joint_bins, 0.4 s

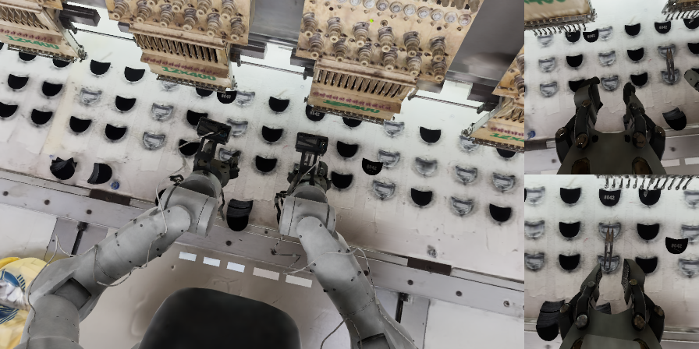R joints -53 -74 48 -98 -76 41 74, 522 -88 68, 66 2 -75, 3 -100 0, 35. L joints 57 -68 -50 -111 73 40 -72, 502 114 119, 72 -7 -69, -9 -100 0, 38. Camera 180 -44 1194, 26 6 -96, 21 -98 0

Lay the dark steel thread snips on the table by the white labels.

131 134 138 133 138 118 132 145 116 112 139 144 138 137 116 80
